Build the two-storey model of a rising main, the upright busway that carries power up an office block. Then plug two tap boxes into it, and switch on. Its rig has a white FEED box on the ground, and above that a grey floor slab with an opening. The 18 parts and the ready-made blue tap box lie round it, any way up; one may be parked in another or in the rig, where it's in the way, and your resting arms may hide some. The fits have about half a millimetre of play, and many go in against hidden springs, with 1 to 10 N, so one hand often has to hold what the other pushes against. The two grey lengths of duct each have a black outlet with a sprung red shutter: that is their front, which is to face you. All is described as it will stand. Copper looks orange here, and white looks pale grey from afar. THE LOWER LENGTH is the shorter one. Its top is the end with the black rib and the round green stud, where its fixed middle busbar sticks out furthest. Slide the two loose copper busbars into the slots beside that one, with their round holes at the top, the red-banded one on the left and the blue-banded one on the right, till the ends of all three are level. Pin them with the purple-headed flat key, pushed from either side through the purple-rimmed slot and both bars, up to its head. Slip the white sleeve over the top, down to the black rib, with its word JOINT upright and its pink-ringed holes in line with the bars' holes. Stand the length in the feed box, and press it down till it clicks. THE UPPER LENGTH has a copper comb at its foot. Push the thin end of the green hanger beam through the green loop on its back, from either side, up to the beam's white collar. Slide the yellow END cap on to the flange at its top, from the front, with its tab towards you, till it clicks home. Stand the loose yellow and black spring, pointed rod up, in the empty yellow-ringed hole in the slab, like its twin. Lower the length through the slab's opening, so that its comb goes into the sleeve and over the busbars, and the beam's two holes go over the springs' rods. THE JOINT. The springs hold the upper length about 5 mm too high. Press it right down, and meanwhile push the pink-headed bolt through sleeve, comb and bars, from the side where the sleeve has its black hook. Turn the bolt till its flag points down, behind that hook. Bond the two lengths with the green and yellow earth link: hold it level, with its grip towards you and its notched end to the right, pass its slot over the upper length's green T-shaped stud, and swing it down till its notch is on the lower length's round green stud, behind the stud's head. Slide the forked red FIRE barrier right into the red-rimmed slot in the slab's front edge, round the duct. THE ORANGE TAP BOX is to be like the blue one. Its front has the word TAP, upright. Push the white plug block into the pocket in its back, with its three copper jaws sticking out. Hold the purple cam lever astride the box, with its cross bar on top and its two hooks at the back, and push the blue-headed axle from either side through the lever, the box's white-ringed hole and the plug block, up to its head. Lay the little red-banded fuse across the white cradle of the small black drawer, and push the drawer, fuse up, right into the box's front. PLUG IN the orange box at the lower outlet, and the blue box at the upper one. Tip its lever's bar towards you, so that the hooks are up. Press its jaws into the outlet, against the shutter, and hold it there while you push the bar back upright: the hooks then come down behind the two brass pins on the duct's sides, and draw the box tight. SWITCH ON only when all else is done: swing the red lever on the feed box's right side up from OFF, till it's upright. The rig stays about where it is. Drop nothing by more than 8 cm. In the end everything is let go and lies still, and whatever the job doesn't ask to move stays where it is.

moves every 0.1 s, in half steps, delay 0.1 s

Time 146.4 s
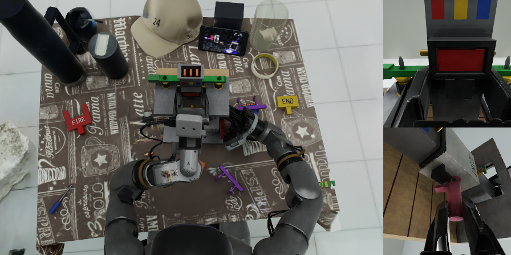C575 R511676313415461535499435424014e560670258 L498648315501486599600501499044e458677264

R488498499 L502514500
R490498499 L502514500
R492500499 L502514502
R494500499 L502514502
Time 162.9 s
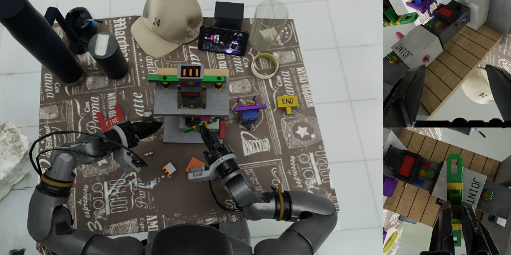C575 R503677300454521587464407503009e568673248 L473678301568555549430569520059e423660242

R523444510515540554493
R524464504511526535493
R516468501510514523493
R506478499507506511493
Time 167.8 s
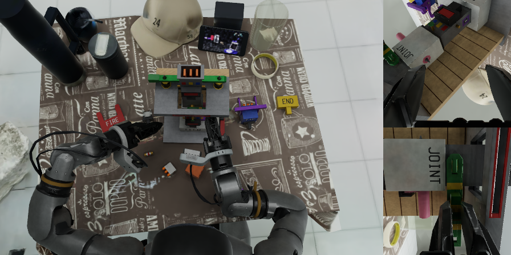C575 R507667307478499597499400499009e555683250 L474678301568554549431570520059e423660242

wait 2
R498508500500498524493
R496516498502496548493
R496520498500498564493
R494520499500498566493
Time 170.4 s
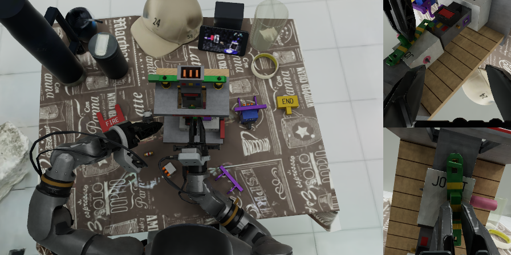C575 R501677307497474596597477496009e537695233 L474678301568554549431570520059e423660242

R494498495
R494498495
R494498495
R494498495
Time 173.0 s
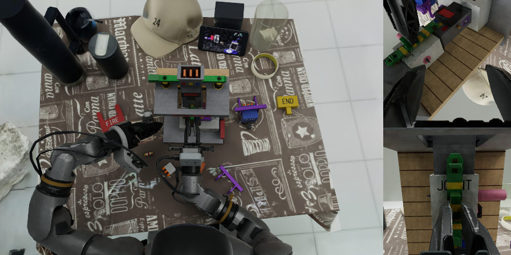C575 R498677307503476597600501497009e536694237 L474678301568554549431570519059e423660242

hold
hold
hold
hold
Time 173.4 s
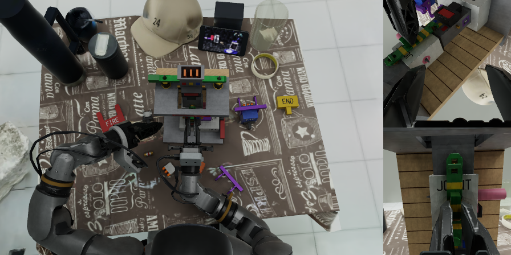C575 R498677307504476597600502497009e536694237 L474678301568554549431570519059e423660242

R498500500498498500514 L490520505485494507489
R498500500498498500509 L477542510471488516489
R500498500500500500505 L457568510456482524493
L443588507449480532500
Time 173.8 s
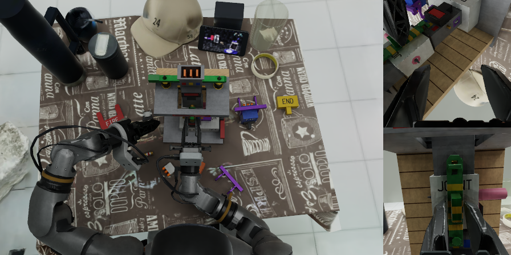C575 R498677307504477597600504497018e536694237 L471681303562563546426566510049e424659245

R501502494 L421596503446476543500
R501504488 L407598502447472554500
R500508476 L394590499452468562500
R499506468 L390582496460468565500
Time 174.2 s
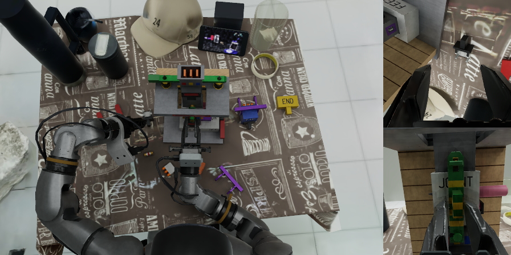C575 R498678307503478597600504498017e536694237 L460694305540585534413547484048e427657251

R502502476 L398562497469470562500
R501496488 L408550500477470558500
R503496494 L440528499487482537500
R502498496 L470512497494492518500
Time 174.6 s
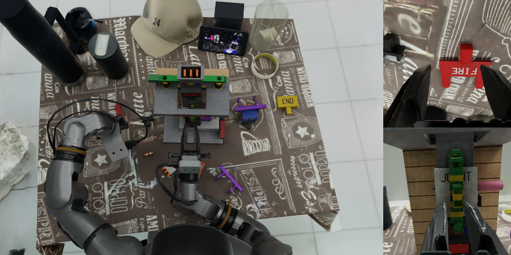C575 R497679303503478597600504498017e536694234 L442706305498598518408505461048e432658256

R502498496 L490502499499498506500
R504498498
hold
L496502500
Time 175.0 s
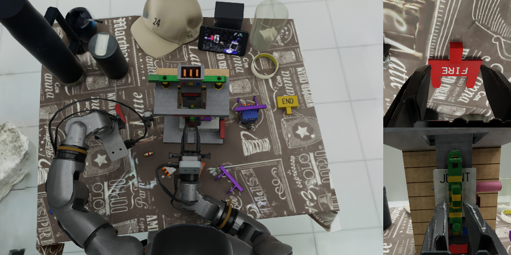C575 R498678302503477597600503498017e536694234 L440707305494598517409502459048e432658257

hold
hold
hold
hold
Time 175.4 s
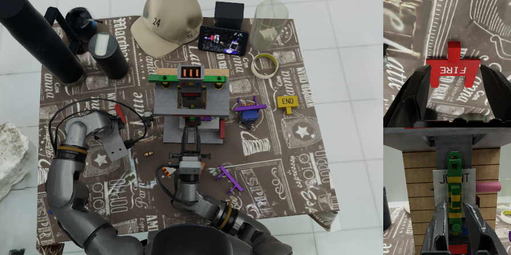C575 R498678302503477597600503498017e536694234 L440707305493598517409501459048e432658257

L500516502500500500483
L500530504500500500483
L498534504500500500491
L496524504
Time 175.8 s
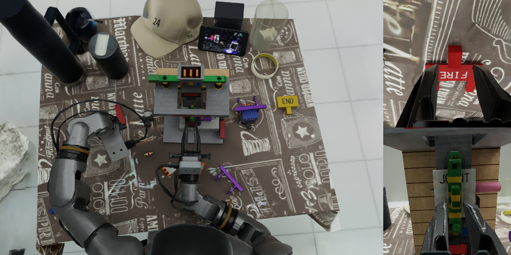C575 R498678302503477597600503498017e536694234 L440710305493598517409500459033e432659257

L496518504
L498518502
L500518502
L498518502
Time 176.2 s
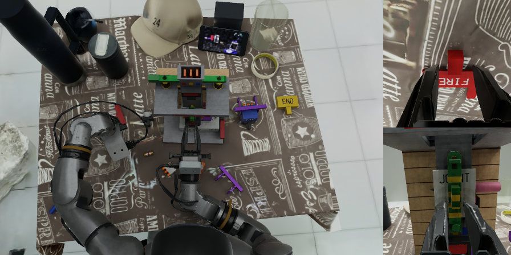C575 R498678302503477597600503498017e537694234 L439713306493598517409501458032e433661258

L500516502
L498512500
L500512500
L500512502
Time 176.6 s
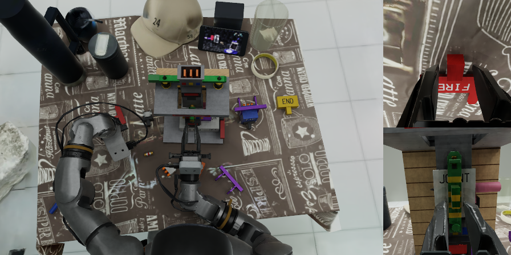C575 R498678302503477597600503498017e537694234 L439716306493598517409500458032e434662258

L500508500
L498504500
L500502500500500500468
L500502500500500500468
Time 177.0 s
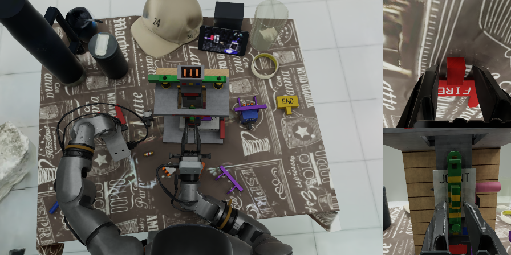C575 R498678302503477597600503498017e537694234 L439717306493598517409500458025e435662259

L502500500500500500483
L502500500500500500485
L500500500500500500485
L500500500500502500485
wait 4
R507482493505496492540 L500480500
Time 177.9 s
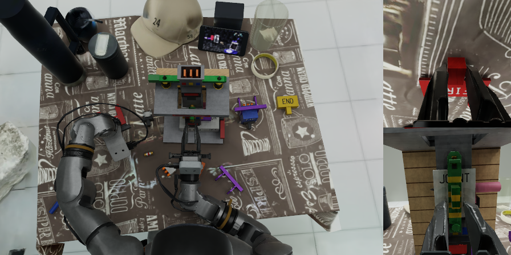C575 R498678302503477597600503498017e537694234 L439717306493598517409500458016e435662259

R511464487509494485540 L502458500
R524442476516490477529 L523454492500506496490
R531430469521490472510 L543460486499514492490
R545422464527490464500 L573464470495524490490
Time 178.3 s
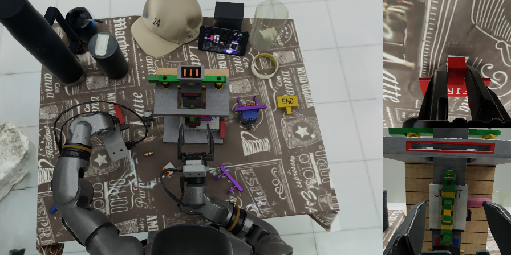C575 R501672300497471596600493501059e544693234 L440712305492598516408499461016e434660258

R551420462534490459500 L588464457491530489490
R559438471536492455500 L602456441485534487490
R560452481536494457500 L608450431481534486490
R558488505534498457500 L607442423477534488490
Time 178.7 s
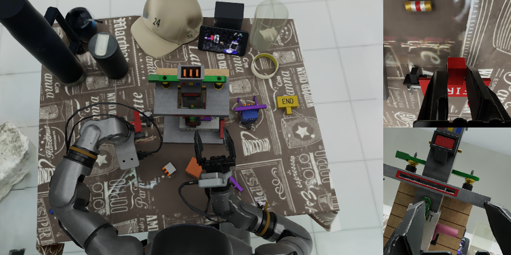C575 R510661294480457588593464504060e560687233 L455706297500600510402502479016e432658257

R556516525534500455500 L601438418475532490490e511448517
R543540540523504462500 L594436414472530494490
R530544545517506471500e501496512 L588440407470526497490
R517524532509506487500e493506507 L584436409472522500490
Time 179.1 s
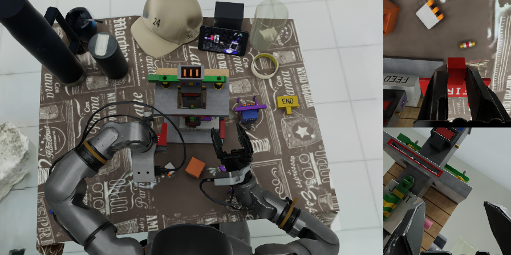C575 R517665297466451580581441498060e570679233 L472693285505600499400505499016e435649260

R513508517505504492500 L580428415474518502490
R509494509 L573420428486510505490
R509492507 L567414442494504505490
R511492507 L561412473516494503490
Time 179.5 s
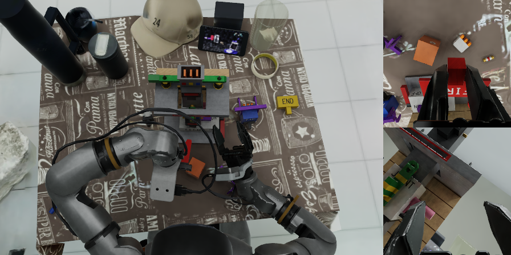C575 R518669299465451580578438497060e569680233 L487678272502600491401503512016e443634263

R511492507 L556412499534488501490
R507494507 L540432528544482498490
R506496505 L526448544547482494490
R504498502 L512470541533486495490e508468475
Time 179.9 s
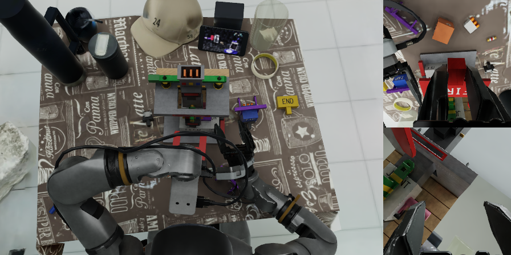C575 R519668300465450580578438495060e569680233 L495663273500599513400499507016e450620259

L510482527520492496490e508470477
L503496514506494499490
L501504506
L502500504
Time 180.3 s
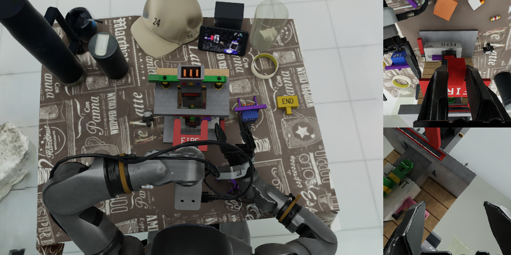C575 R519667300465450579578438495060e569680233 L496660277500597526400500503016e451616256

L502498504
L502498504
L502498502
hold
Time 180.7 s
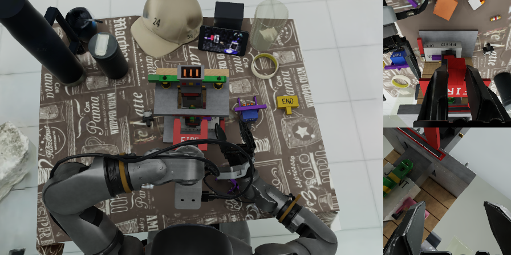C575 R519667300465450579578437495060e569680233 L496660277501597525400500503016e451616256

hold
hold
L501500506
L503500510498498498490
L501500510
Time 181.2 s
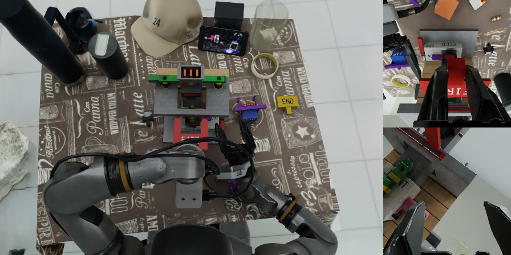C575 R519667300465450579578438495060e569680233 L497660278501597525400501502016e451616256

L499500510e503486486
L499500506e506480482
L498502504
L498506502
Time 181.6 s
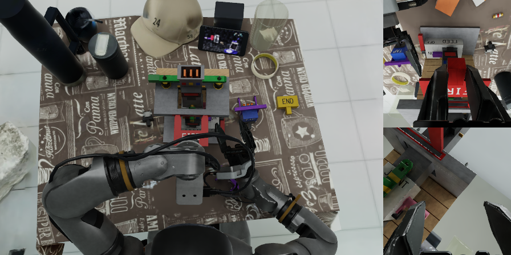C575 R519667300465450579578438495060e570680233 L497659279502597526400501502016e452614255

L500502502
L500500502e503488486
L500498504e505484484
L498498504
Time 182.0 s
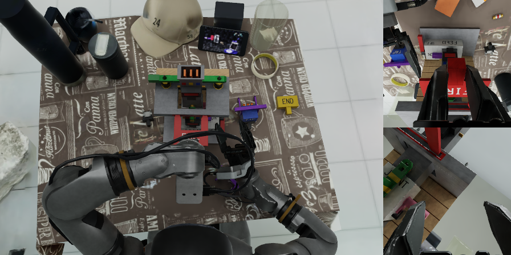C575 R519667300465450579578438495060e570680233 L497660280501597525400501502016e453613254

L500500504
L502500504
L502500504502500498490
L500502504e505488486
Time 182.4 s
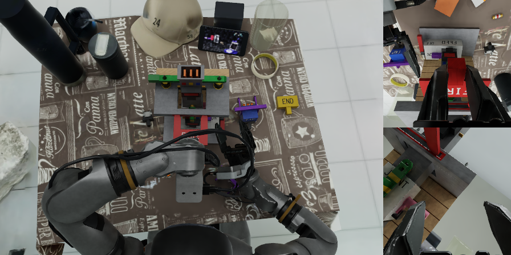C575 R519667300465450579578438495060e570680233 L497660280501597524400501501016e454612253

L498500504e505486484
L496500504
L497498506
L499498506
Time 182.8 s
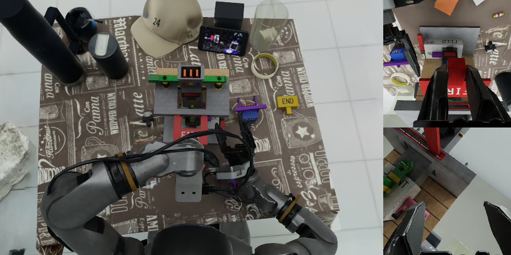C575 R519667300465450580578438495060e570680233 L497660280502597525400501502016e454611252

L501498510
L501498514
L500498518
L499498514e508494495
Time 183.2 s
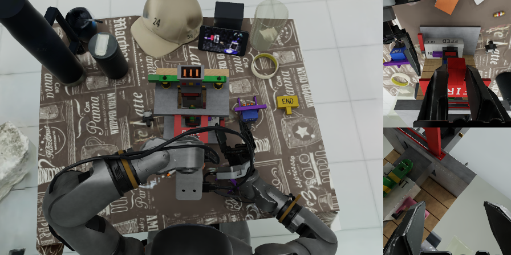C575 R519667300465450580578438495060e570680233 L497660281502597524400501502016e455611252

L499500516e508494495
L499500516
L498498518
L499498514
